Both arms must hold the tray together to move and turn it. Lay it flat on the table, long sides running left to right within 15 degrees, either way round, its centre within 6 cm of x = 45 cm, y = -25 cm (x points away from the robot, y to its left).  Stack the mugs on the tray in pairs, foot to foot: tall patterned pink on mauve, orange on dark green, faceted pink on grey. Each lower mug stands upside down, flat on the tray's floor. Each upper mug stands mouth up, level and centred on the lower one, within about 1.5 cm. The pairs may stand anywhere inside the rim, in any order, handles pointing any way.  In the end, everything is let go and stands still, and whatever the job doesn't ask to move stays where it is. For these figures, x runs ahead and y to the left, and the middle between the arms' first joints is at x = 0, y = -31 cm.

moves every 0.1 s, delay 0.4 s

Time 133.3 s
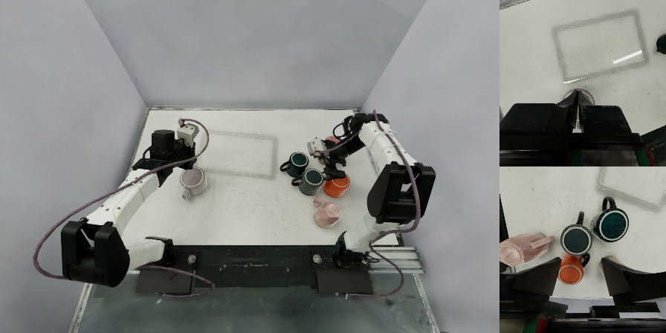C559 R563684359449586497488497599084 L441679369530564571593498463000

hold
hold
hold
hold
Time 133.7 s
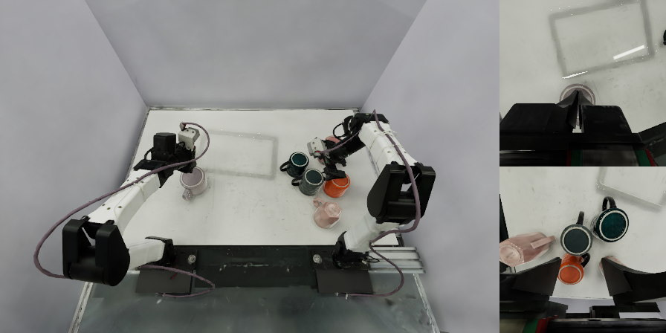C559 R563684359449586497488497599084 L440683367528569567593498464000

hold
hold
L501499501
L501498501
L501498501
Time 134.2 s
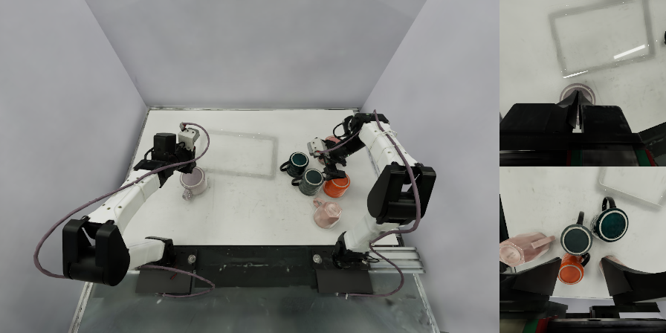C559 R563683359449586497489497599084 L440683366528569567593498464000

L500498501
L500498502
R502512497499500501500 L500498501
R503523494497499502500 L501498501
R503536494497499502500 L501498501
R502540500499499502500 L501498501
R501535506502498502500 L501498501
R499532510503498502500 L500498501
R499529512504498502500 L500498501
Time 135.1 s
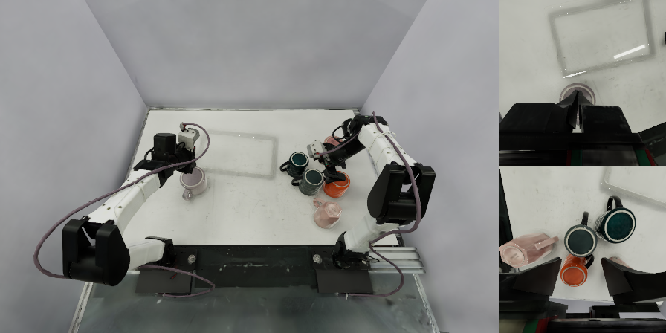C559 R563687355448585493489502599084 L440683366528569567593498464000

R498528511503498502500
R498523508502498502500
R497521507502498502500
R497519506502498502500
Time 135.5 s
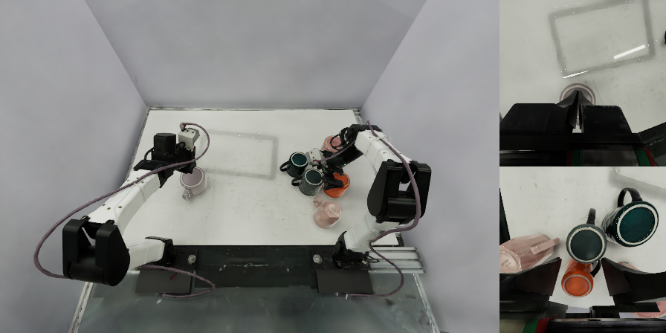C559 R563695354448585492489503599084 L440683367528569567593498464000

R497519506502498502500
R497516506501498502500
R495515505501498502500
R493515505501498502500
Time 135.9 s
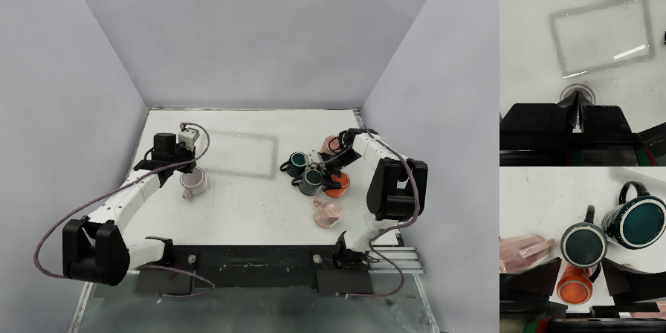C559 R563700355448585493489502599084 L440683367528568567593498464000

R492513504501498502500
R490512503
R491510503
R492510503
